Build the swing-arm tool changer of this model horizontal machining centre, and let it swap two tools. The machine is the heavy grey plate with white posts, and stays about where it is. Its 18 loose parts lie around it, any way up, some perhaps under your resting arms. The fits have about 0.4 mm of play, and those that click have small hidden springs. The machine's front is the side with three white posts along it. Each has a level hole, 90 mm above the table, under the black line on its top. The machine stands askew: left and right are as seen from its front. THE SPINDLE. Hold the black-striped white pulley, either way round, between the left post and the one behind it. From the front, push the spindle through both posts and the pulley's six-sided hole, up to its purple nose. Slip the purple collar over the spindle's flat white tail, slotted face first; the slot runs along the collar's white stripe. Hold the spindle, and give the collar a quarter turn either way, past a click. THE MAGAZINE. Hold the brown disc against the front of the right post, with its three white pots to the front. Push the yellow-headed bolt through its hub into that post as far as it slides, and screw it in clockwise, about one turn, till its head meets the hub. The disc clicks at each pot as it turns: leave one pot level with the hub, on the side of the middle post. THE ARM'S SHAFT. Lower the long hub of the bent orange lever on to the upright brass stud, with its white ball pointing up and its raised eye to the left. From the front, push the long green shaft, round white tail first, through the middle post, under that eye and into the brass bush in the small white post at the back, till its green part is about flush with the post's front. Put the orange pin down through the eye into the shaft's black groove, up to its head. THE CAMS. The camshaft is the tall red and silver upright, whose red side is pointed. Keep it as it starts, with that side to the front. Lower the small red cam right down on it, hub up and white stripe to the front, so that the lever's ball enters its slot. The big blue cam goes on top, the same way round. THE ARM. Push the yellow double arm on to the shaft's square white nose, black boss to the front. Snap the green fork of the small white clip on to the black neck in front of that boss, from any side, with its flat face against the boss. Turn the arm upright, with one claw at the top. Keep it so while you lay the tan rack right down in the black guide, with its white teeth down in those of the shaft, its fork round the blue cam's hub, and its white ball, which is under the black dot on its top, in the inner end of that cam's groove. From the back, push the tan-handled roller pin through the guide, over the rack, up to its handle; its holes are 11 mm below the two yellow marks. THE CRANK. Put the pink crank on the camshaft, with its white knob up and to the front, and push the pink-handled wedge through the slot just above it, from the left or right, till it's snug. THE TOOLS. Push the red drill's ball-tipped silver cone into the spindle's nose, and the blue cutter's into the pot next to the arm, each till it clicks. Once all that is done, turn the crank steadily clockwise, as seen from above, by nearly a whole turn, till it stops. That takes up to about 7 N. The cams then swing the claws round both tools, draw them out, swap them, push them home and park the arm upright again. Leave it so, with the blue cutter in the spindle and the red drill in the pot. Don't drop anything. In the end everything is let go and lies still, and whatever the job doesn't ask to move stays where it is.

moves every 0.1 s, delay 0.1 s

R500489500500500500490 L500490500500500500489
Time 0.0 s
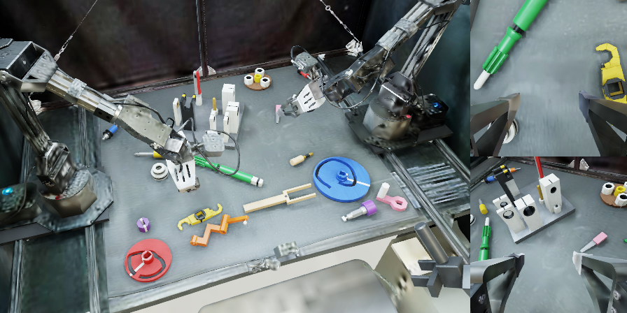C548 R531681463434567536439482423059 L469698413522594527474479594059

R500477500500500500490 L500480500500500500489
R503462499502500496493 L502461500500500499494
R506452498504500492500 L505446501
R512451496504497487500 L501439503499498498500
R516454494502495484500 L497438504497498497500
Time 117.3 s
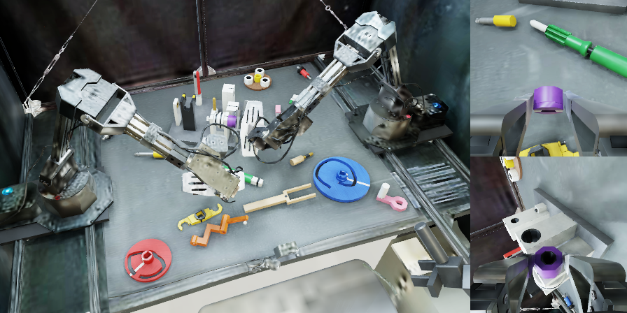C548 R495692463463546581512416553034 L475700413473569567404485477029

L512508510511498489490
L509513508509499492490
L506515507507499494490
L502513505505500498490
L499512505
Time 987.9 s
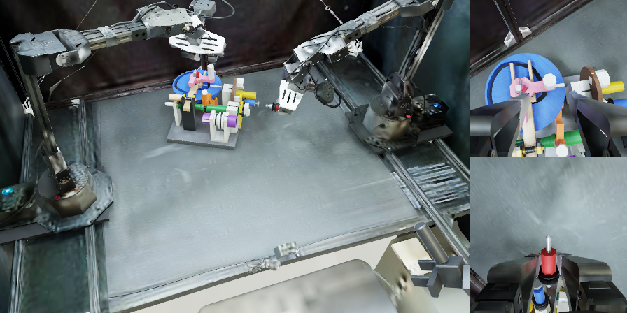C548 R529689465490596527526477594017 L476662496520582554405501532040

R486502475504493500490
R484504481503494499490
R480505486502495499490
R485505490501496499490
R486506495
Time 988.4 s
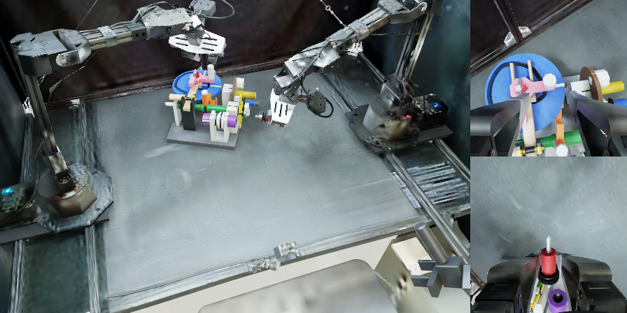C548 R521689458487595528519474595017 L476662496520582554405501532040

R485508499
R484508501
R489506502
R490505504
R491504503
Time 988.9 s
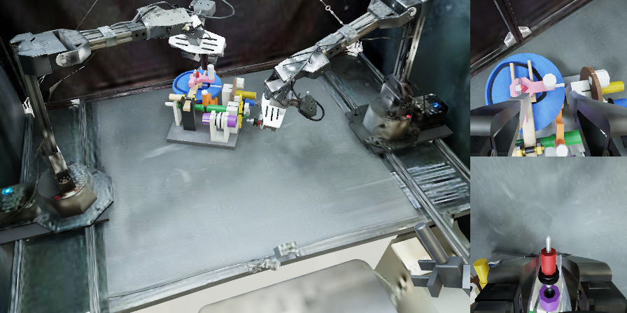C548 R516691458487595528518474595017 L476662496520582554405501532040

R491504504
R493504504
R493504504
R493504503
R494504503
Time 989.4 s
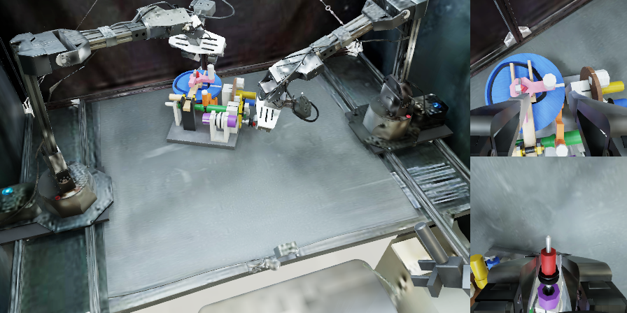C548 R513693458487595528518474595017 L476662496520582554405501532040

R496503503
R497502503
R499502503
R499501503
R500501502
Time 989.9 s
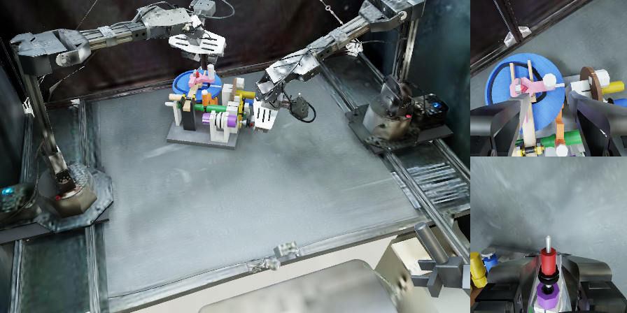C548 R512693458487595528518474595017 L476662496520582554405501532040

R500501503
R500501503
R500501503
R500501503
R500501503
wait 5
R499500499
R498500500501500501490
R496499500
R496499500
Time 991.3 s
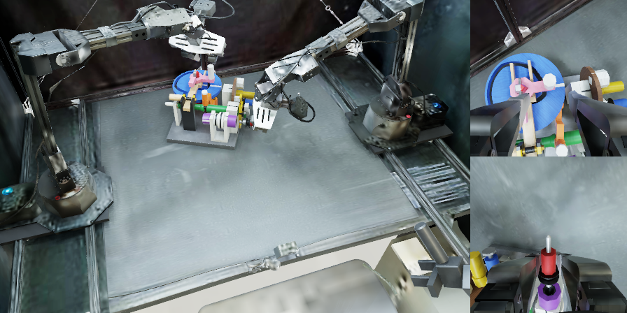C548 R511694459487595529517473595017 L476662496520582554405501532040

R497499499
R498499499
R498499499
R498499499
hold
R499499499
hold
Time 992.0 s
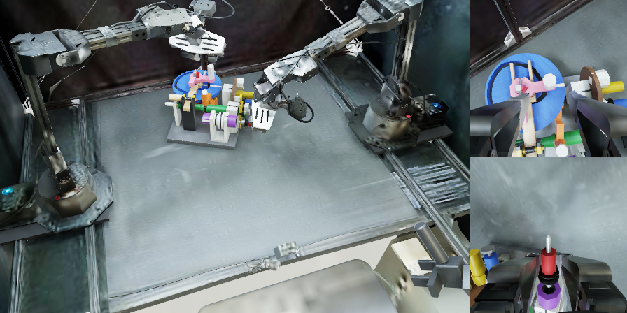C548 R511694459487595530517473595017 L476662496520582554405501532040

hold
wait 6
R498499500
R496499500
R497499501
hold
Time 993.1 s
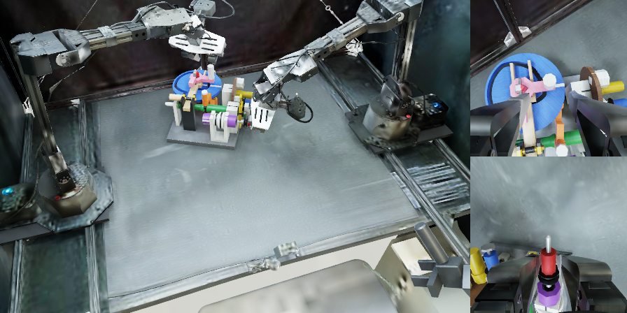C548 R510693459486595529518473595017 L476662496520582554405501532040

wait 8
R498500501
R497500500
R498501501
hold
hold
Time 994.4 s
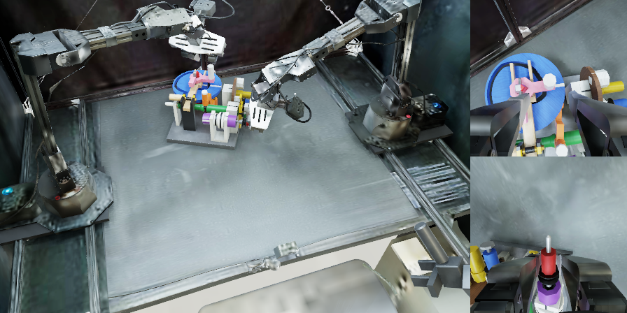C548 R509694460487595529518473595017 L476662496520582554405501532040

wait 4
R499500500500501500505
R497500500
R495499500
R495499501
R495500501
R495500501
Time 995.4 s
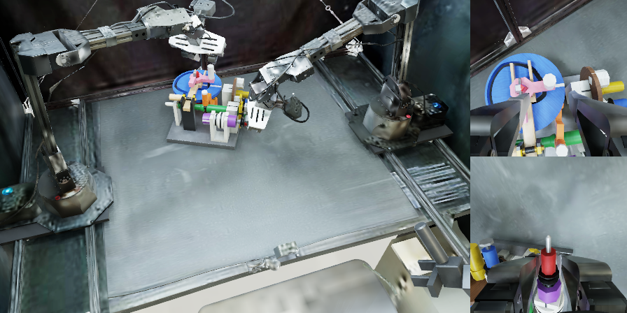C548 R507694460487595530519473594017 L476662496520582554405501532040

R497500501
hold
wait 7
R498499500
R498500500
R497500501
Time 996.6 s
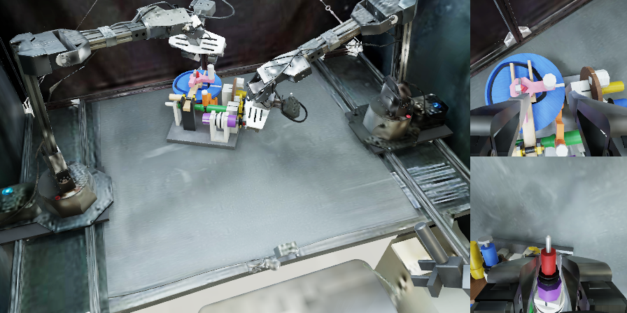C548 R506694460487595530519473594017 L476662496520582554405501532040

R498500500
R498500500
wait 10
R498500501
R497500501
R498500501
hold
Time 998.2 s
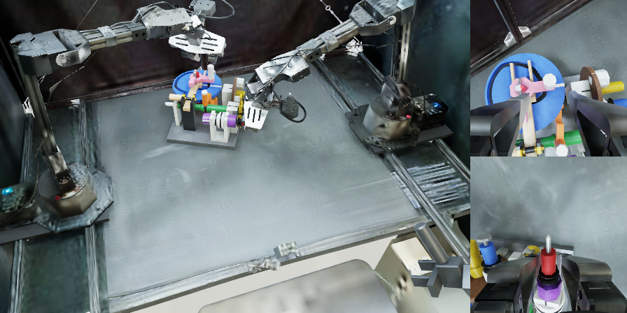C548 R505694460487595530519473594017 L476662496520582554405501532040

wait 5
R500501501
R498500501
R498500501
R498501500
hold
hold
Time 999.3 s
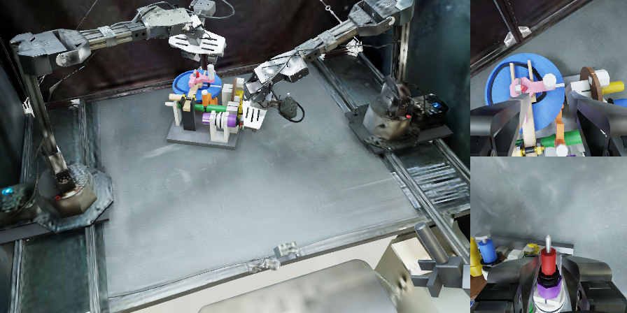C548 R504694460487595530519473594017 L476662496520582554405501532040

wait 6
R499500501
R497500501
R498500501
R498500501
R498500501
R498500501
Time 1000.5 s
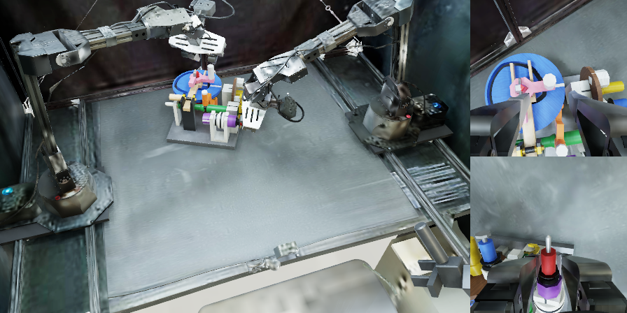C548 R504694460488595530519473594017 L476662496520582554405501532040

R498500501
R500500500
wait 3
R499499500
R497499500
R498499501
R498499501
R498499501
R498499501
R498499501
R498499500
R498499500
R498499500
R498499500
R498499500
R498499500
R497499501
R496498501
R497499501
R500500500
hold
R501500501
R502500501
R503500501
R503499501
R504499501
R506499500
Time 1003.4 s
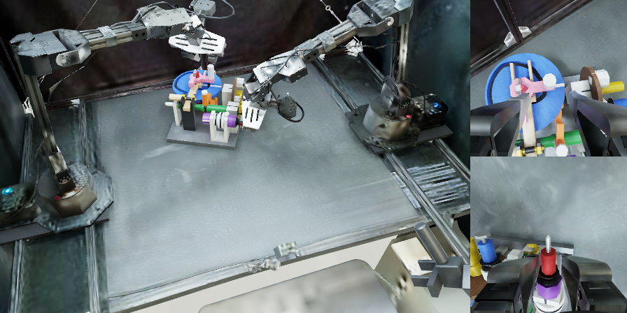C548 R504694460487595529518473595017 L476662496520582554405501532040

R505498500
R505499501
R505499501
R506499500
R506499500
R506498501500501499514
R506499501500501499512
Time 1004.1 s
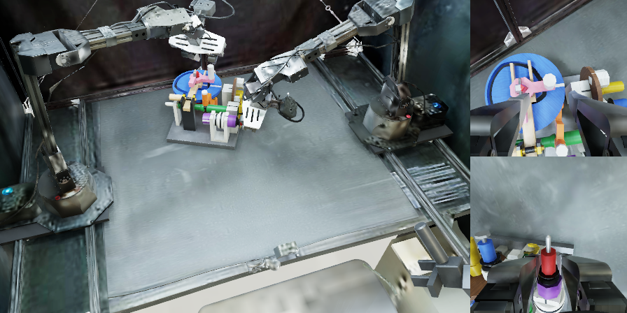C548 R504694460487595529518473595024 L476662496520582554405501532040

R506499500500501499508
R506499499
R506499499
R506500499
R506500499
R505501499
R504501500
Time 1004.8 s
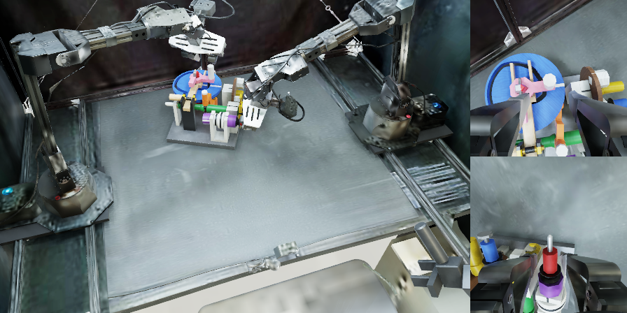C548 R505693461487595529519473594028 L476662496520582554405501532040

R503501499
R503496498
R504491497
R504485495
R502481493
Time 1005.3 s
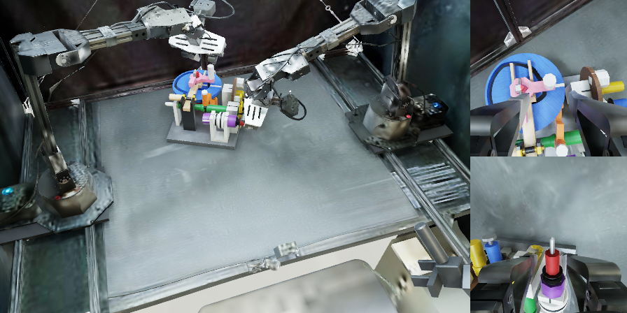C548 R507691461489595530520473594028 L476662496520582554405501532040

R501477491
R500476490
R500477489
R500478489
R504480492498505503500
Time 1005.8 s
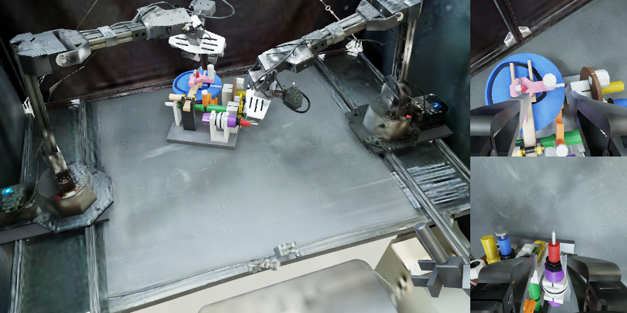C548 R508682459489595530522473594028 L476662496520582554405501532040

R508481493496512505500
R510482495495517507500
R513485495494518507500
R514486496494518506500
R515488496494519506500
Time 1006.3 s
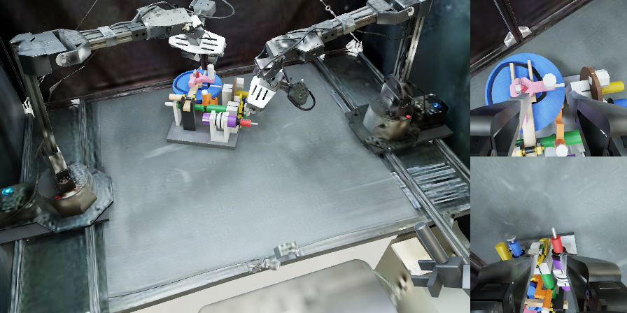C548 R512674458486596526549484586028 L476662496520582554405501532040

R515489497494519505500
R515489497494519505500
R515488497494519505500
R515489497493519505500
R515489498493519505500
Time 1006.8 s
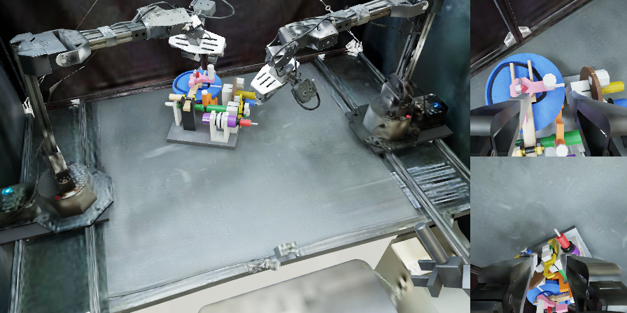C548 R517668458484596521572497569028 L476662496520582554405501532040

R515489498493519505500
R515490499493520504500
R515490499493519504500
R515490499493519503500
R514490499493520503500
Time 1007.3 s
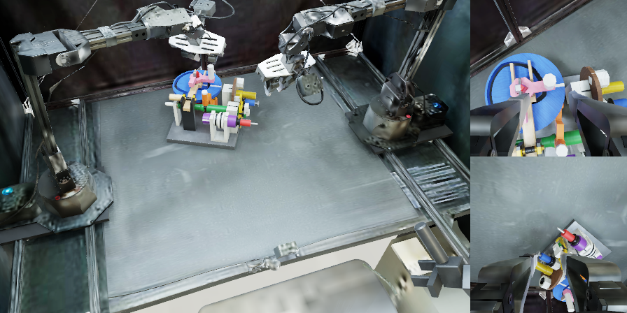C548 R524662458481597516589510544028 L476662496520582554405501532040

R514490499492520503500
R514490500492520503500
R514490500492520503500
R514491500492520503500
R513491500492520503500
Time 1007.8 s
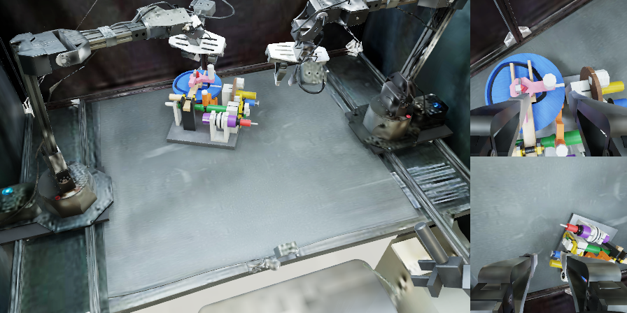C548 R530655458479597511597520512028 L476662496520582554405501532040

R513490500492521502500
R513491500492521502500
R513490499491520502500
R513490499491520502500
R513490500491520501500
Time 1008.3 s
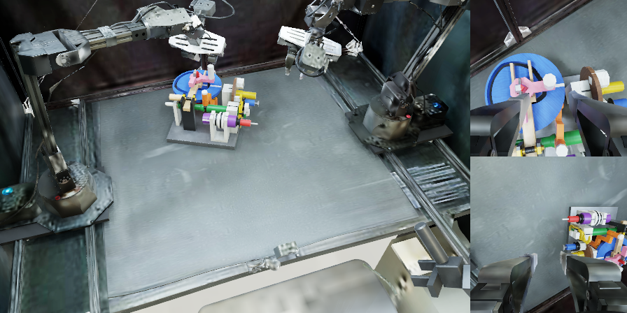C548 R536649458476597505594525478028 L476662496520582554405501532040

R512491499491520501500
R512490499491520501500
R511489499491520502500
R511489499491520502500
R506494499494512501500
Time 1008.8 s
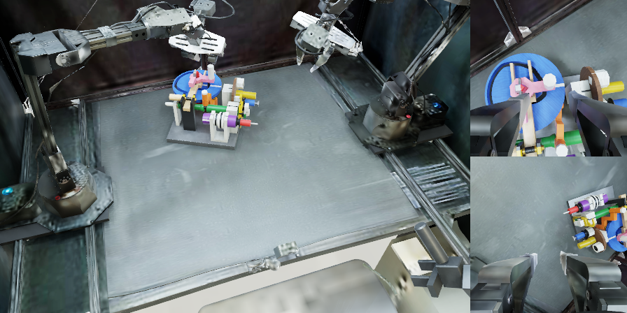C548 R543643458473596500581523447028 L476662496520582554405501532040

R501499499497505499500
R498503498
R497504498
R496503498
R496503498
R496503498
R496503498
R496503498
R495503498
R495503498
R496502498
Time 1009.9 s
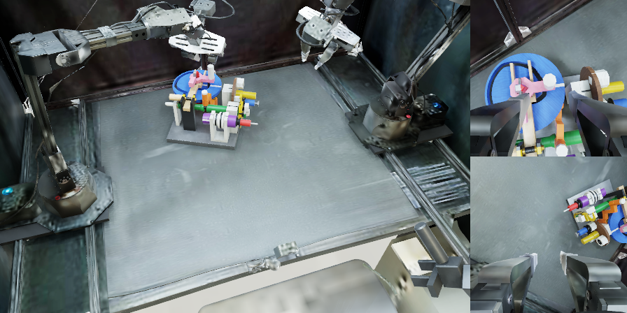C548 R544642458473596499579522443028 L476662496520582554405501532040

R496502498
R496502498
R496502498
R497501498
R497501498
R497500498
R497500498
R498500499
R498499499
R498500499
R497500499
R497500499
R498500499
R502495499496507501500
R507489499493515502500
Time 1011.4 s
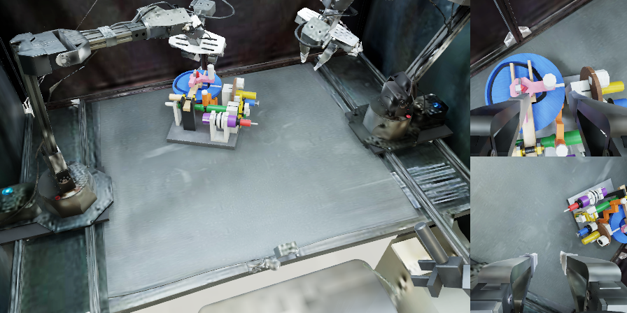C548 R544642458473596499578521441028 L476662496520582554405501532040

R511485500491519502500
R512483500490519502500
R513483500490519502500
R512483500490519502500
R512483500490519502500
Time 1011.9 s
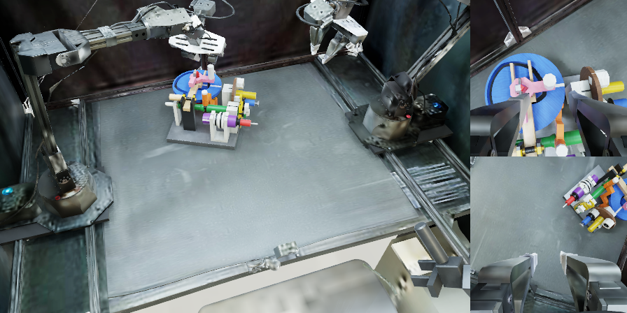C548 R550636458470595494555512418028 L476662496520582554405501532040

R512483500490519502500
R511485500491517501500
R509488499492514501500
R506491499494510500500
R503493499496507500500
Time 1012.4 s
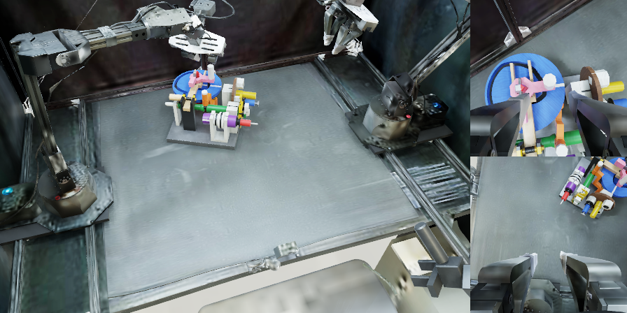C548 R555630458466593489533501406028 L476662496520582554405501532040

R501495500497504500500
R500497500498503500500
R499498500
R498498499
R498498499
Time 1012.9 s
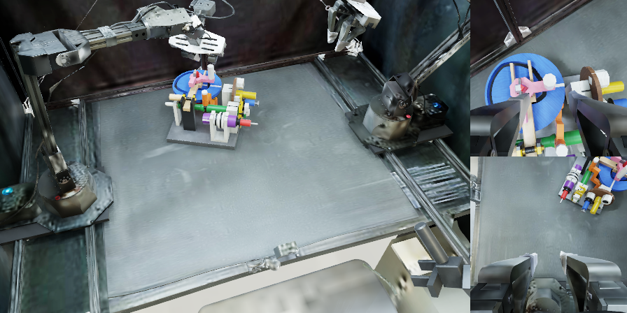C548 R556629459465593489529499404028 L476662496520582554405501532040

R498499499
R498499499
R498499499
R497499499
R497499499
R498500499
R498500499
R498500499
R497500499
R497500499
R497500499
R497500499
R497500499
R498500499
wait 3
L500504501
L500506504
L502513506
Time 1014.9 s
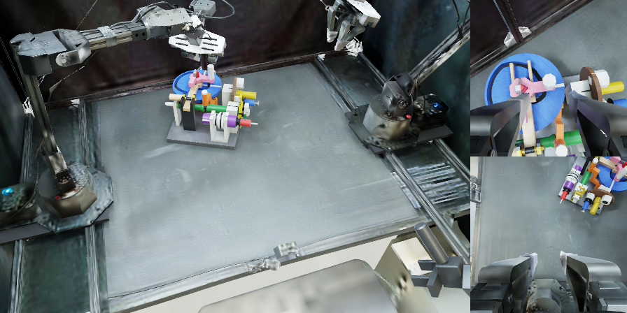C548 R556629458465593489529499404028 L477662496521581555406502533040

L501520508
L501524508
L499525510
L498518508
L498517508
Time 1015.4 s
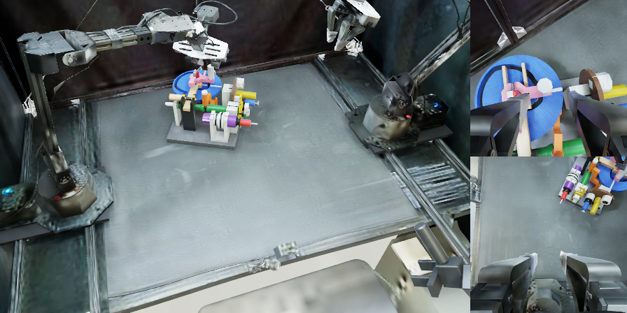C548 R556629458465593489528499404028 L478669499521581555406502533040

L499515508
L499514507
L498512507
L498511507
L498510507
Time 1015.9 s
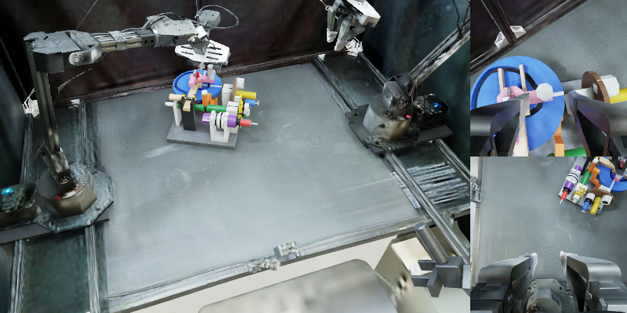C548 R556629458465593489528499404028 L479672501521581554406502533040

L498509507
L498509506
L498509506
L498507506
L498506505
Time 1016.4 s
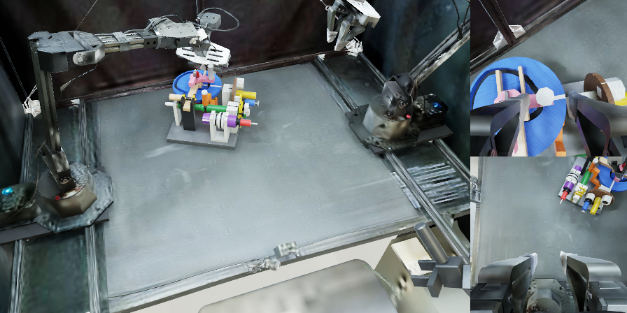C548 R556629458465593489528499404028 L479675502520582554406501533040

L498505504
L498504503
L498503503
L498503503
L498503503
L498503503
L498503503
L498503503
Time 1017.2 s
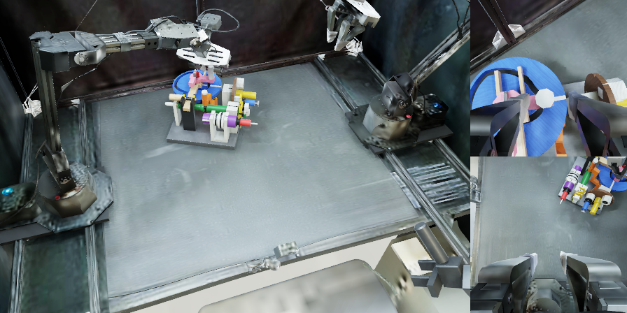C548 R556629458465593489528499404028 L479676502520582554406501533040

L498502503
L499501502
hold
L500500501500500499460
L500500501500500499460
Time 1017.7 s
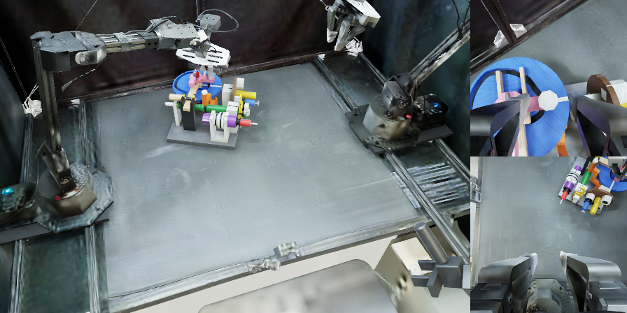C548 R556629458465593489528499404028 L479676503520582554406501533027

L500501500500500500474
L500500499500500500483
L499501499499500500483
L500500499500500500483
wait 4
L499501496
L499501494
L498501493
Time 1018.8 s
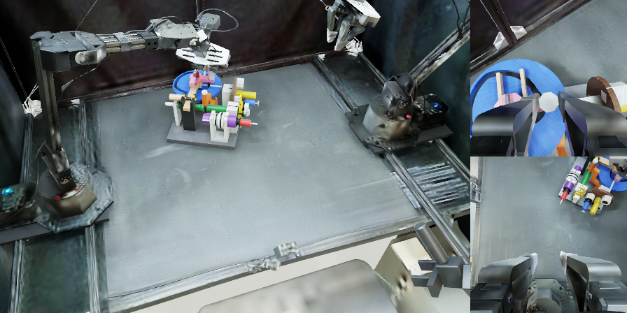C548 R556629458465593489528499404028 L479676503521581555405502532018

L498501493
L497501493
L497501492
L497500491
L497501492
